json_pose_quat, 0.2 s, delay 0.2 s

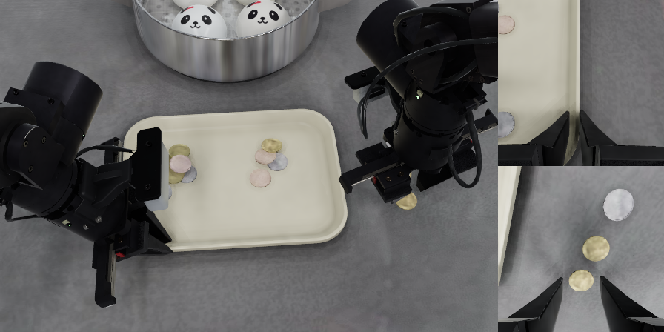R 313 -167 18, 3 -3 -100, 32 -95 4, 33. L 268 97 22, -1 -53 -85, -100 1 1, 9. Camera -33 31 620, 54 -4 -84, -8 -100 0
{"right": {"position": [0.313, -0.167, 0.018], "rotation": [0.017, 0.986, 0.163, 0.011], "gripper": 0.033}, "left": {"position": [0.268, 0.097, 0.022], "rotation": [0.197, 0.676, -0.683, 0.191], "gripper": 0.009}}

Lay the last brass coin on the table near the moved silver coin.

{"right": {"position": [0.331, -0.116, 0.061], "rotation": [0.018, 0.999, 0.037, 0.005], "gripper": 0.032}, "left": {"gripper": 0.002}}
